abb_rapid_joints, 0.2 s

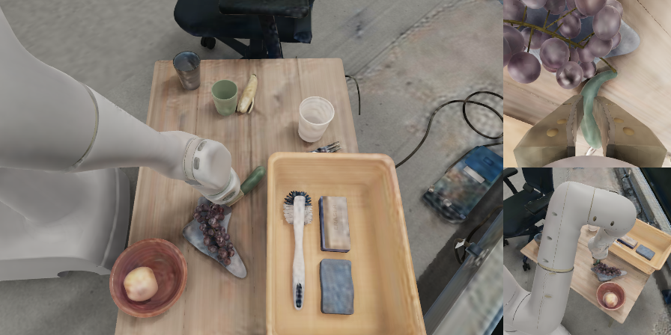R joints 13 38 17 117 -45 14 -143, 532 -93 19, 23 15 -96, -55 84 0, 22. Camera 549 -411 784, 3 45 -89, 100 -6 1
MoveAbsJ [12.7,37.7,16.7,117.0,-45.3,13.7,-142.9], vmax, fine, tool0;
g_MoveTo 21.5;

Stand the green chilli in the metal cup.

MoveAbsJ [13.2,35.2,17.2,118.2,-42.8,14.7,-144.3], vmax, fine, tool0;
g_MoveTo 0.0;
